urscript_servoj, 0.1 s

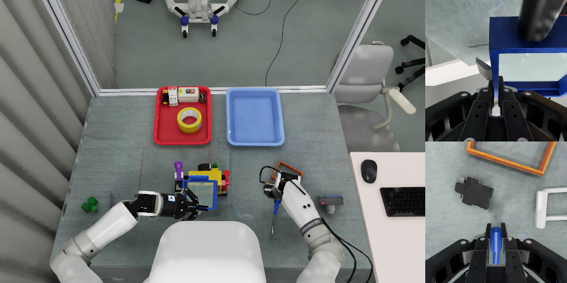R joints -39 -25 45 -65 35 36 75, 429 -282 46, 4 -1 -100, -25 -97 -1, 16. L joints -35 34 -53 -99 117 44 15, 343 6 198, 8 -88 -47, 96 -5 27, 7. Camera -14 -23 1292, 49 0 -87, 1 -100 0
servoj([-0.6763, -0.4333, 0.7801, -1.1259, 0.6065, 0.6247, 1.3098]) # right
rq_move(209) # right
servoj([-0.6069, 0.5913, -0.9210, -1.7252, 2.0470, 0.7632, 0.2702]) # left
rq_move(234) # left

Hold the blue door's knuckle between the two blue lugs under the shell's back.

rq_move(255) # right
servoj([-0.5671, 0.5702, -1.0183, -1.7215, 2.0314, 0.6837, 0.3737]) # left
rq_move(255) # left
